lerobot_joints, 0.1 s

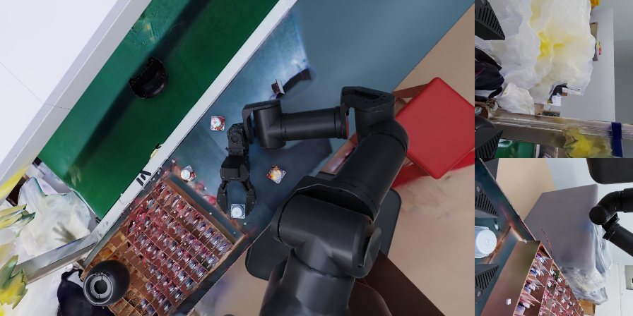R joints 30 -41 0 -111 -15 -14 82, 191 -122 15, -19 91 -37, 98 20 -1, 62. L joints 3 13 35 -144 8 63 -43, 481 349 240, 94 -23 -25, -24 -97 -2, 108. Camera 94 -336 853, 16 6 -99, -96 -24 -17
{"right_j1.pos": 30.0, "right_j2.pos": -41.1, "right_j3.pos": -0.1, "right_j4.pos": -111.3, "right_j5.pos": -15.2, "right_j6.pos": -13.5, "right_j7.pos": 81.8, "right_grip.pos": 57, "left_j1.pos": 3.0, "left_j2.pos": 12.7, "left_j3.pos": 35.2, "left_j4.pos": -144.4, "left_j5.pos": 7.7, "left_j6.pos": 62.9, "left_j7.pos": -42.9, "left_grip.pos": 100}

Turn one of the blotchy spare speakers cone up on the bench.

{"right_j1.pos": 30.0, "right_j2.pos": -41.0, "right_j3.pos": 0.0, "right_j4.pos": -111.3, "right_j5.pos": -15.2, "right_j6.pos": -13.6, "right_j7.pos": 81.7, "right_grip.pos": 53, "left_j1.pos": 3.0, "left_j2.pos": 12.7, "left_j3.pos": 35.2, "left_j4.pos": -144.4, "left_j5.pos": 7.7, "left_j6.pos": 62.9, "left_j7.pos": -42.9, "left_grip.pos": 100}
